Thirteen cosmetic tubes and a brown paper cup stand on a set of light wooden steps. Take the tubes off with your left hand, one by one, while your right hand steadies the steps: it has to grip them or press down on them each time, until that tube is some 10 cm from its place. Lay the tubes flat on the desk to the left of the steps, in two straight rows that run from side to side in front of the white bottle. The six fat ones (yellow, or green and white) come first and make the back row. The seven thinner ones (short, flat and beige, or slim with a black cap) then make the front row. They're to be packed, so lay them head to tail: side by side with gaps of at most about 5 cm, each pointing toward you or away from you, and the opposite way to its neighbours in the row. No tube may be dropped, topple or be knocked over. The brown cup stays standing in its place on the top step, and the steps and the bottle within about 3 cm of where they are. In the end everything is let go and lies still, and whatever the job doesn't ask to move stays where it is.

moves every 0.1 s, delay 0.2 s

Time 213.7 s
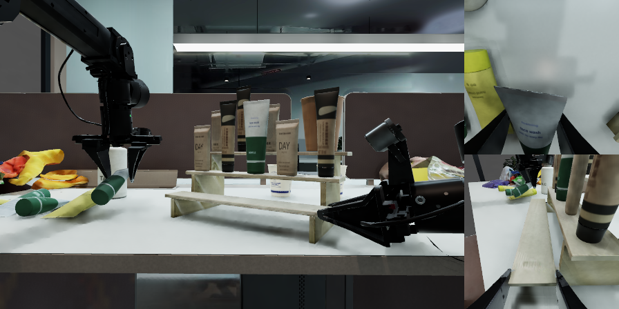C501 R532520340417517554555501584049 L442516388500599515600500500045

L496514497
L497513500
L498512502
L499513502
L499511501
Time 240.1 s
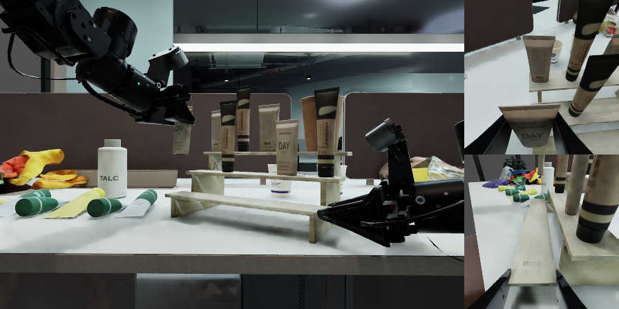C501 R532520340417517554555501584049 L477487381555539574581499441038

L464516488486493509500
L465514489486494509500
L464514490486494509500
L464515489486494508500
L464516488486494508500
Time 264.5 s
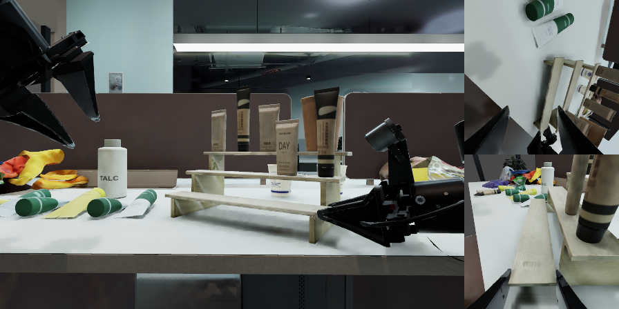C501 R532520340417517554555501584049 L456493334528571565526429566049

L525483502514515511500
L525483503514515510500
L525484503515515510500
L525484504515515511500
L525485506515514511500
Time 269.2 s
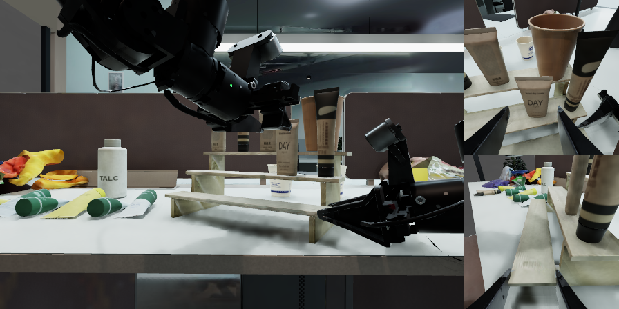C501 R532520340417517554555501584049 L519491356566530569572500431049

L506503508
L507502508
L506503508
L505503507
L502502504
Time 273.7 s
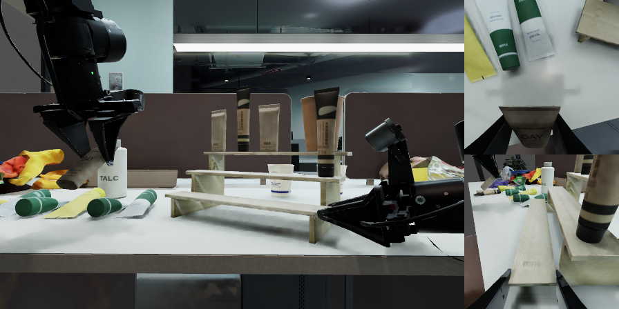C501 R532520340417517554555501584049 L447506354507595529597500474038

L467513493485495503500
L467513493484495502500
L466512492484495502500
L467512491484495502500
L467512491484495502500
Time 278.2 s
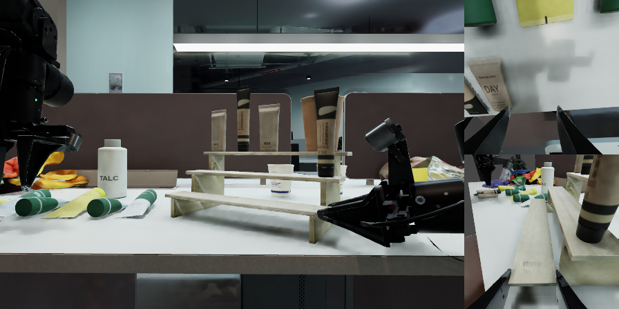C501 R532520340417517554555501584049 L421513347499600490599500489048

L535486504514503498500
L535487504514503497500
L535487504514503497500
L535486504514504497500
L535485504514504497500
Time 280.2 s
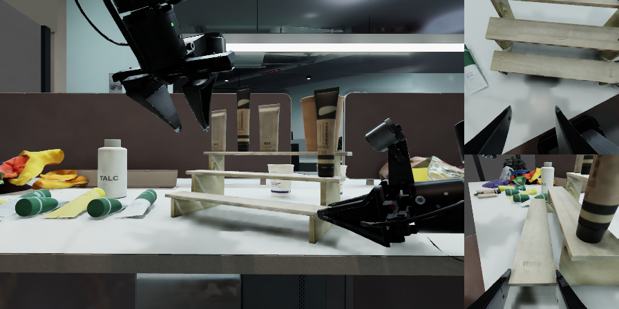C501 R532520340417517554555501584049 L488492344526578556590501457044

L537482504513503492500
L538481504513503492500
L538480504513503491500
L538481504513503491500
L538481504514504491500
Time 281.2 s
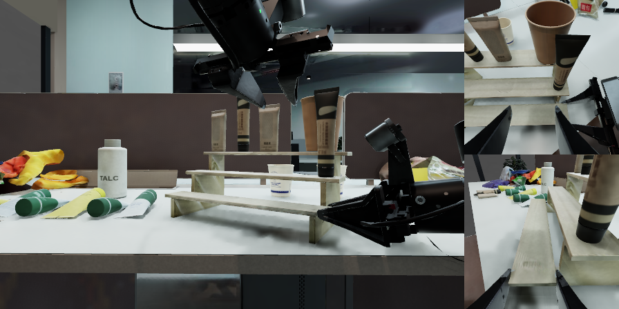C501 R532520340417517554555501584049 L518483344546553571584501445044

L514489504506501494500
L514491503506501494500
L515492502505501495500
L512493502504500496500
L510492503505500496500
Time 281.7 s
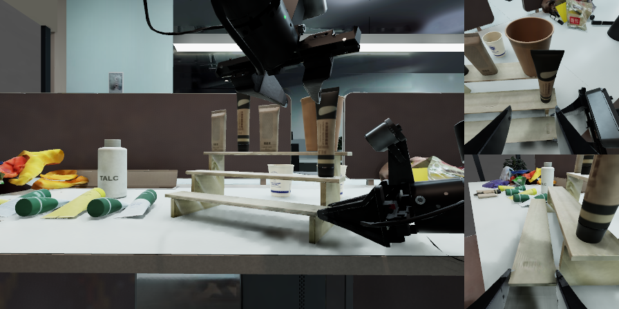C501 R532520340417517554555501584049 L526483344551546573582501442044

L510490503505500495500
L511491503505500495500
L509493502504500496500
L506492502503500496500
L503491503502500496500
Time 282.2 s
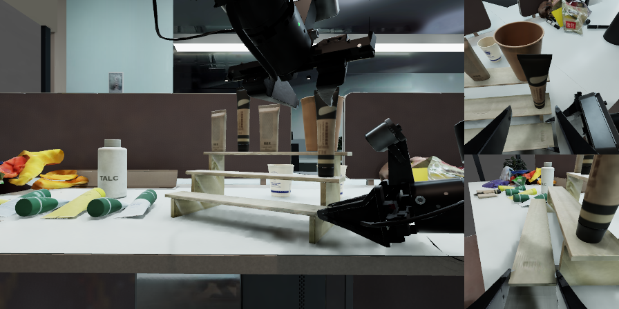C501 R532520340417517554555501584049 L529484343553542574581501441044

L502491503502500497500
L502492503502500497500
L503492502502500497500
L502493502502500497500
L501495501
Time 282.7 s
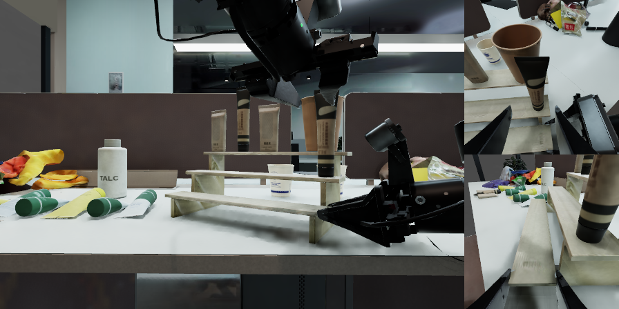C501 R532520340417517554555501584049 L530483344554541574581501441044

L501497501
hold
hold
L505503507500498500500
L509507514500497500500
L510511518500496500500
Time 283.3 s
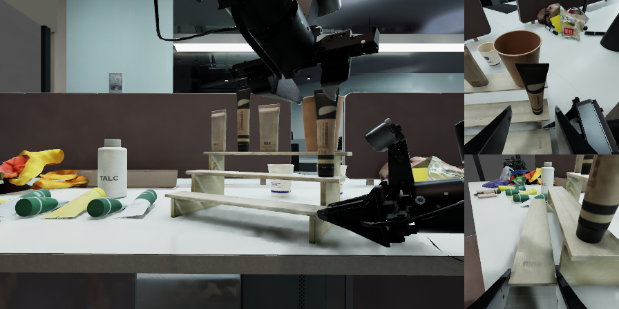C501 R532520340417517554555501584049 L531481345554538575581500441044

L509511518500497500500
L506506512
L505504509
L506504508
L506505508
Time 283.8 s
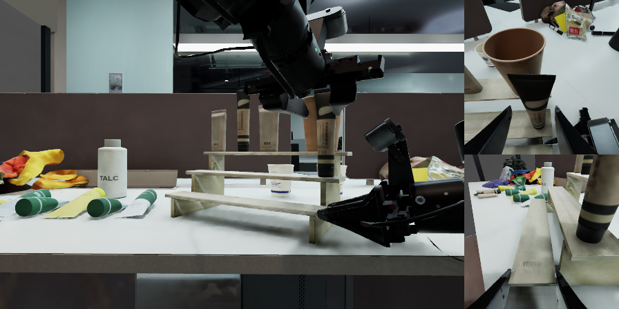C501 R532520340417517554555501584049 L535486351552539576583501444044

L505505507
L504502505
L504501505
L504501505
L504502506
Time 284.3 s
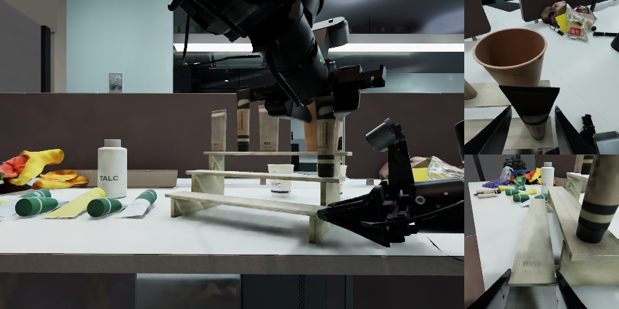C501 R532520340417517554555501584049 L537487354552538576583500444044

L503501503500500500494
L501501501499500501494
L500500500499500501488
L500501500499500501488
L500502499499500501488
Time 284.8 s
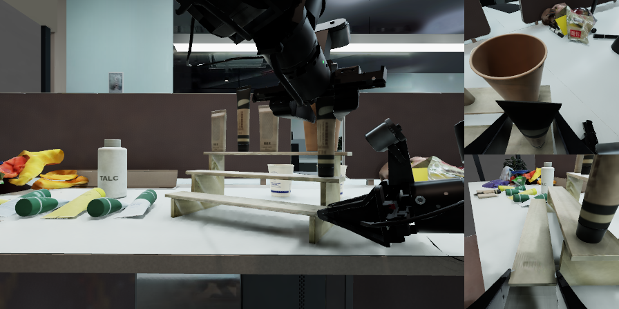C501 R532520340417517554555501584049 L538487356552538577583500444037

L500502499500500500488
L500502500500500500494
L500502500500500500494
L500502500500500500494
L500502500500500500504
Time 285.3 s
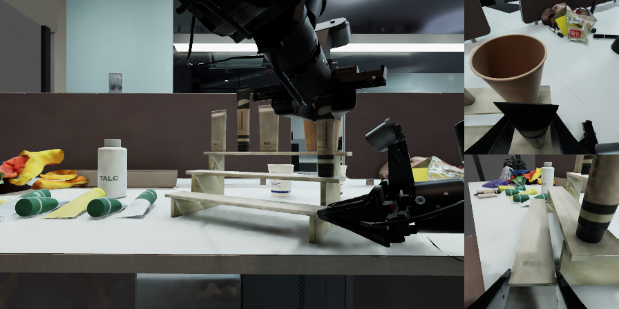C501 R532520340417517554555501584049 L538487356552538577583500444034

hold
L496494494499499500500
L492487489498499500500
L484486482493495495500
L480485479490491490500
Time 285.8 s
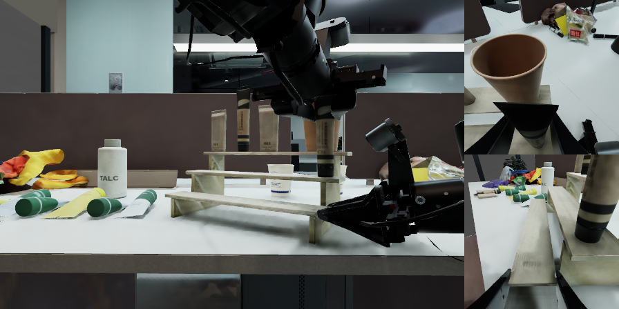C501 R532520340417517554555501584049 L538486355552539576583500444034

L478490478487488488500
L478495478486487487500
L477497480486486487500
L477496480487486486500
L477496480487485486500
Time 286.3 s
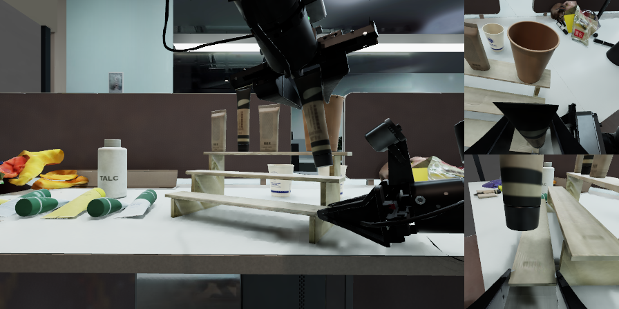C501 R532520340417517554555501584049 L530483346548545576588481455034

L477496480487485487500
L477497480487485487500
L476497480488485487500
L476498481488484487500
L477498481488484487500
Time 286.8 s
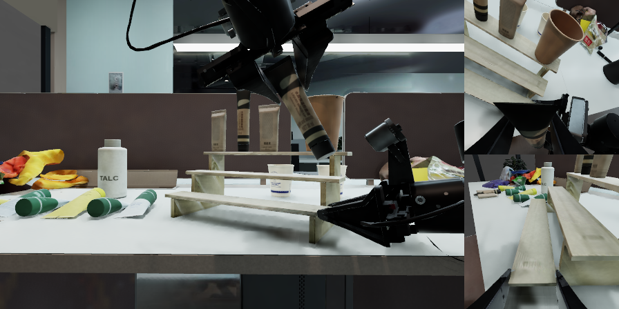C501 R532520340417517554555501584049 L520482336542552575588457481034

L476498481488483488500
L476498481489483488500
L475500483489483488500
L475501485489483488500
L474502487489482488500
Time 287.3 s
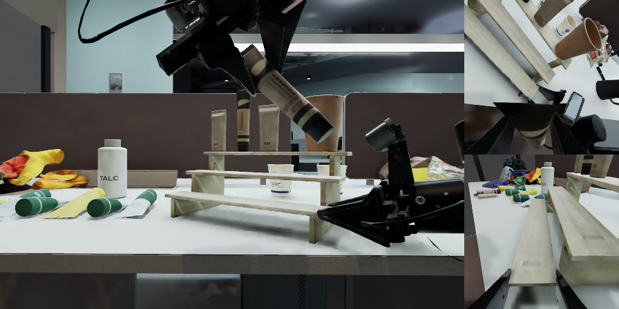C501 R532520340417517554555501584049 L510481325535559573577437514034

L474502489490482488500
L473504492490482489500
L473505493491482489500
L472507496491482489500
L472507499491482489500
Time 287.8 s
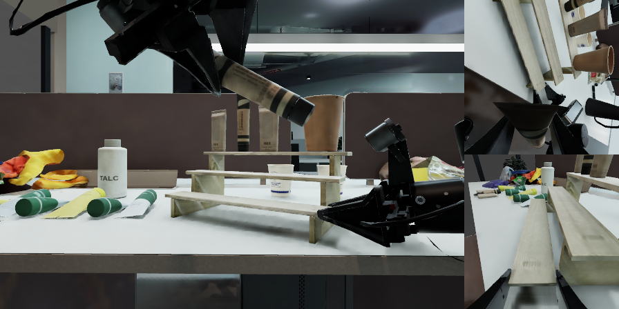C501 R532520340417517554555501584049 L499482320529565570556429543034

L472508501490482489500
L473510502490483489500
L472512505491483489500
L472513506491482489500
L473513507491482489500
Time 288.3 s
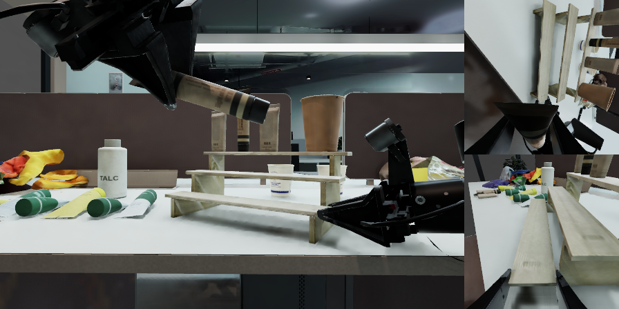C501 R532520340417517554555501584049 L486486320522571567527429565034

L473513507491482490500
L473513508492482490500
L473513508492482490500
L474512508492482489500
L475512508492482489500
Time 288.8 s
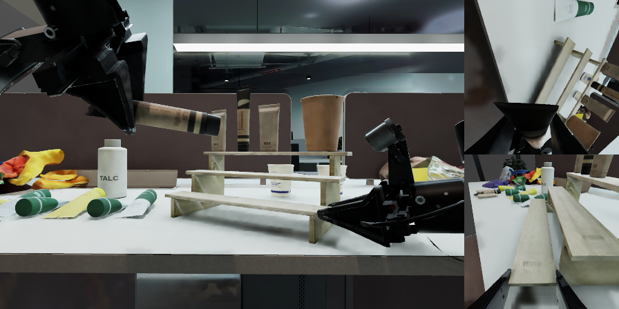C501 R532520340417517554555501584049 L473492324516576563495437578034

L475512508493482489500
L475513507493482490500
L475512508493482490500
L475512508493482490500
L476512508494482490500
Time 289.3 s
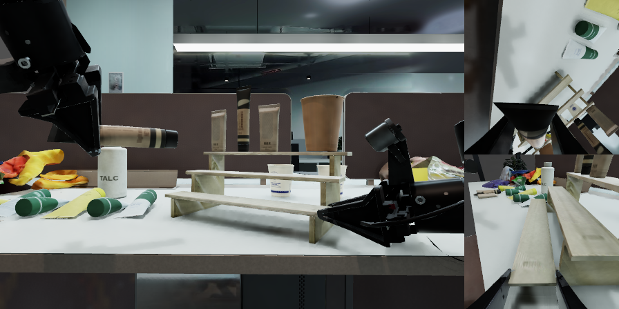C501 R532520340417517554555501584049 L461499328511581557462450578034

L476513507494481490500
L476513507493481490500
L476513508493481490500
L476513508493481491500
L476513507494481491500
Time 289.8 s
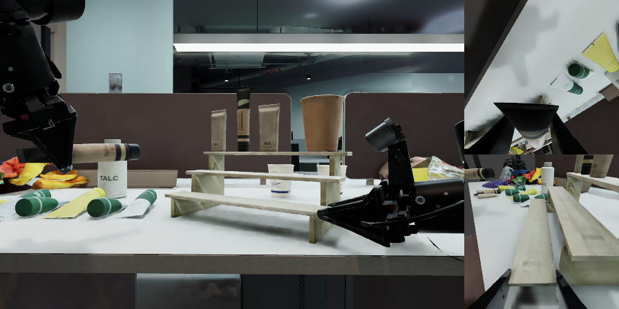C501 R532520340417517554555501584049 L448504333507585552433466566034

L476513507494481491500
L476513507494480491500
L476513507494480491500
L476511508495480492500
L477510509495480492500
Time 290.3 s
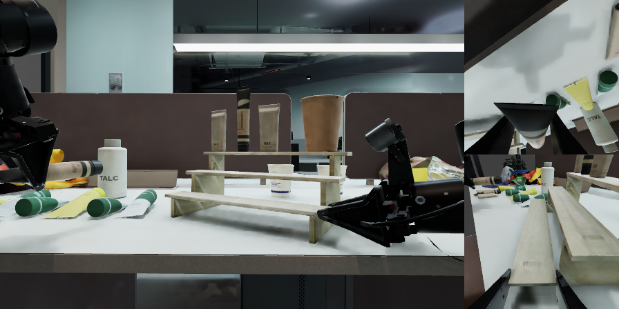C501 R532520340417517554555501584049 L435511337503590544412482543034

L477511509495480492500
L477513509495481492500
L478514507496482493500
L485510505497487495500
L490510503498492496500
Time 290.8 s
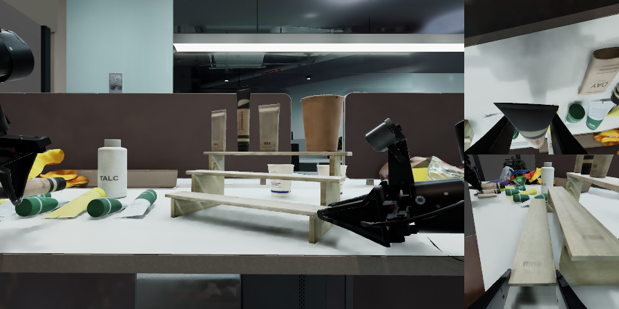C501 R532520340417517554555501584049 L423518341500593538401495514034

L493511502499495497500
L493512501499497498500
L495511499499497498500
L496508499
L497507499
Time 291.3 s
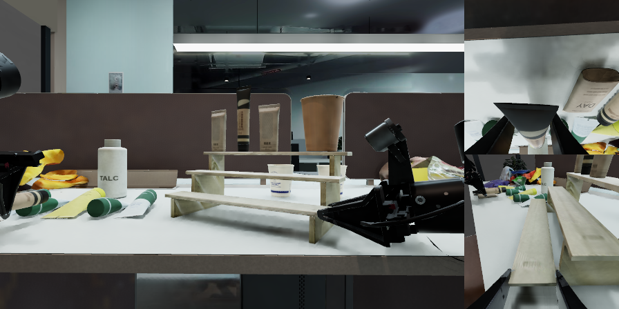C501 R532520340417517554555501584049 L418523343500593536400499503034

L498508499
L499508498
L499508498
L499506498
L500504498
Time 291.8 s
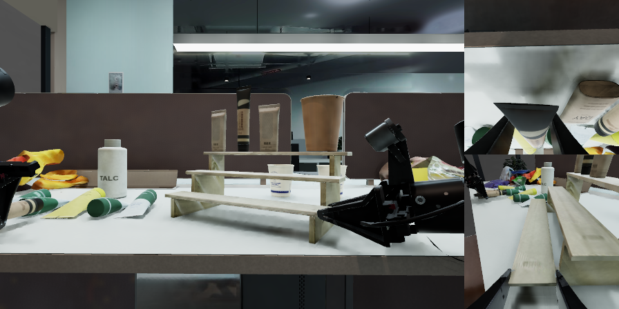C501 R532520340417517554555501584049 L416526343500593536400499501034

L501502498
L501502497
L501502497
L501501497
L501501497
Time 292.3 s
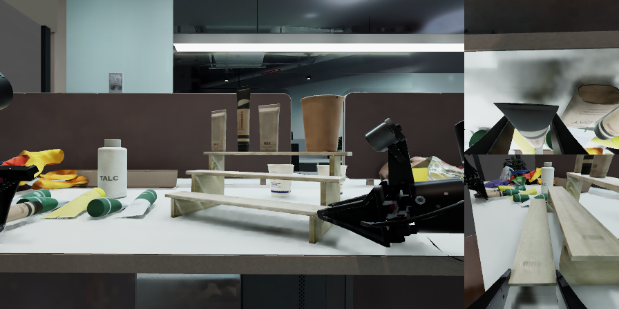C501 R532520340417517554555501584049 L416527343500593536400499501034

L500501498
hold
hold
hold
hold
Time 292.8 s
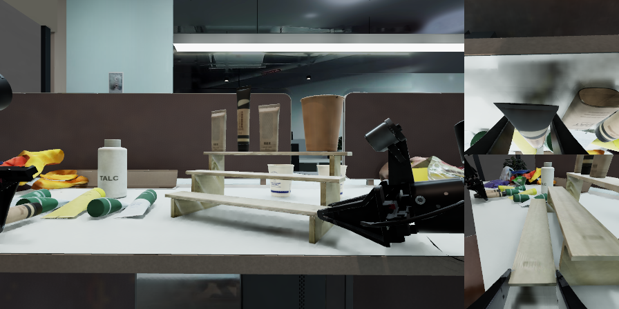C501 R532520340417517554555501584049 L416528342500594535400500501034

L500500500500500500514
L500499500500500500511
L500499500500500500506
hold
L502490500
L503481500
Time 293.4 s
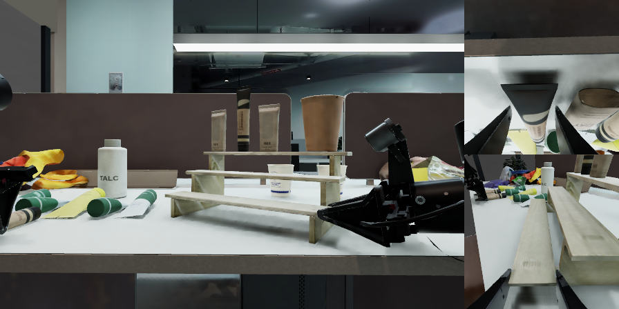C501 R532520340417517554555501584049 L416528342501594535400500501044

L507473503501506502500
L510471503502512504500
L512476504504517506506
L512481505504519507506
L512484507505520508500
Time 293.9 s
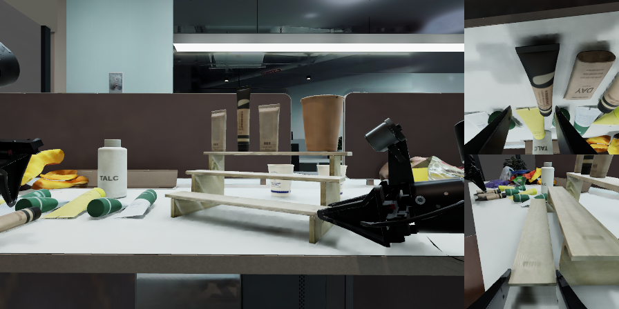C501 R532520340417517554555501584049 L418518344501593537400498508044

L511484508506520508500
L511484508506521508500
L511484508506521509500
L512484508506521509500
L512483508507520509500
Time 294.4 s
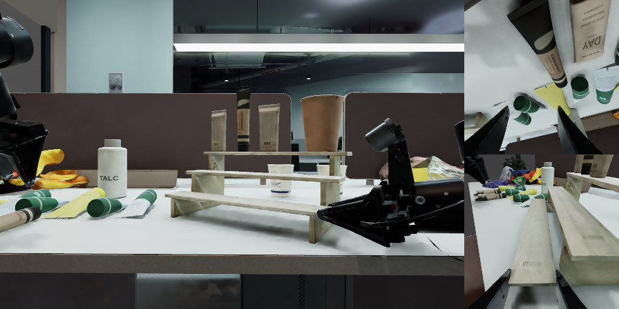C501 R532520340417517554555501584049 L424510347504590544410484541049

L512483508507520509500
L512483509507520509500
L512483509508520509500
L512483509508520509500
L513482510508520509500
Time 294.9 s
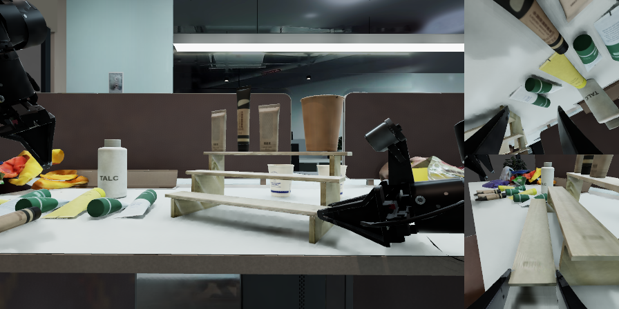C501 R532520340417517554555501584049 L430503351508586551430469564049

L513481511509520510500
L512482510509520510500
L512482510509519510500
L512481510510519510500
L513481511510519510500
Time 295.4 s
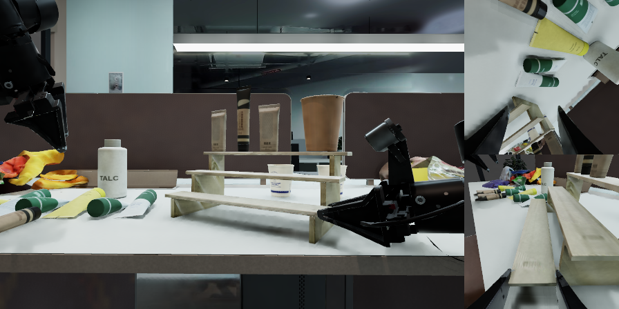C501 R532520340417517554555501584049 L436496355513581556458453578049

L513480511510519511500
L513480511511519511500
L513482510511519511500
L513482511510518511500
L513481511511518511500
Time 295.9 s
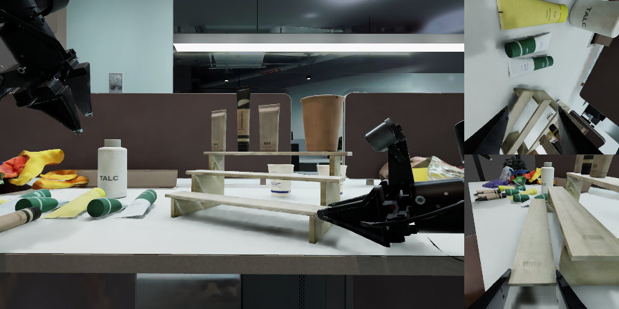C501 R532520340417517554555501584049 L442488358519576562491438578049

L513482511511518511500
L513483511511518511500
L514484512512518511500
L514485512513517512500
L514486512513517512500
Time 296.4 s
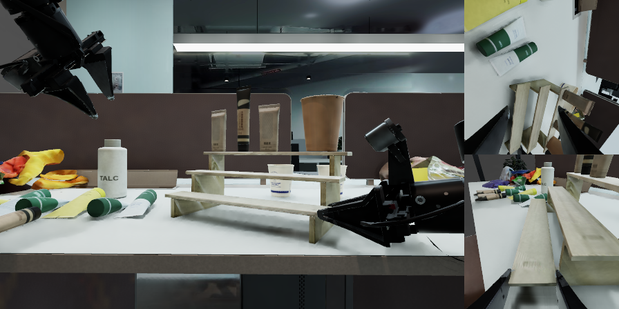C501 R532520340417517554555501584049 L448481362526570566523429567049

L514486513513517512500
L515487513513517511500
L516489513514517511500
L516490513514516511500
L516491514515516512500
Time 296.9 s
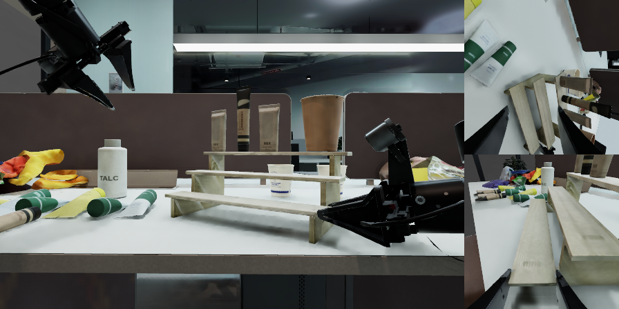C501 R532520340417517554555501584049 L454477367532564570551426544049

L516491514515516512500
L516491514516516512500
L517492514516516511500
L517494515516515511500
L518495515516515511500
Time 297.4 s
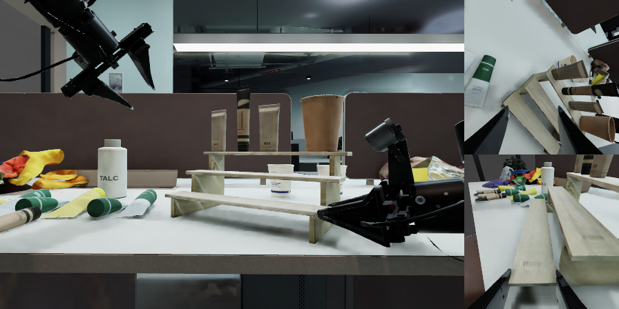C501 R532520340417517554555501584049 L461476372540557572572432515049

L518495515517514511500
L518495515517514511500
L518496515518514512500
L518498514518514512500
L519497514518514511500
